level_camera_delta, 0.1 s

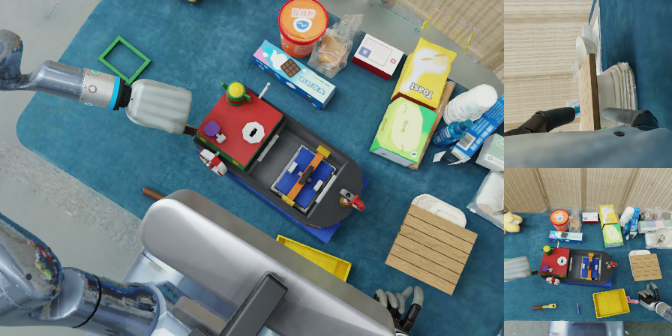R 354 998 -100, 75 13 65, -11 99 -8, 32, tips -15 101 118, -28 130 135, -31 81 85, -49 78 81, -63 79 64. L -156 844 235, -6 99 -14, 95 1 -32, 35, tips 18 96 121, 36 128 135, 29 80 71, 47 78 67, 63 84 55. Camera 1083, 0 99 17, 100 0 0

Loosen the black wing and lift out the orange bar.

R499491497500505505507t500500499i500499500 L526499494501503500506t500500500i500500500
